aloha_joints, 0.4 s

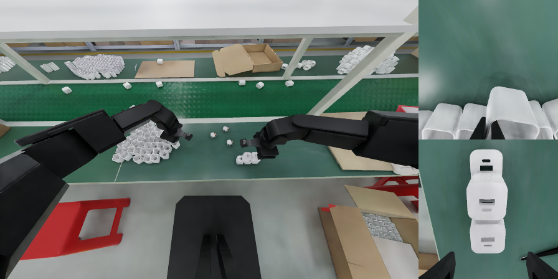R joints -55 48 89 -104 -49 28 69, 433 -198 113, 1 0 -100, 100 1 1, 59. L joints 49 -34 -69 75 21 -69 -52, 527 201 66, 2 1 -100, -93 37 -2, 4. Torso joints 40. Base. Camera 216 24 602, 50 0 -86, 0 -100 -1
[0.855, -0.585, -1.210, 1.311, 0.368, -1.200, -0.906, 0.04, -0.956, 0.832, 1.560, -1.811, -0.859, 0.484, 1.202, 0.59, 0.040, 0.000, 0.000, 0.000]

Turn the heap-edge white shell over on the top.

[0.894, -0.604, -1.211, 1.342, 0.556, -1.208, -1.043, 0.00, -0.967, 0.842, 1.545, -1.827, -0.911, 0.487, 1.198, 0.60, 0.040, 0.000, 0.000, 0.000]
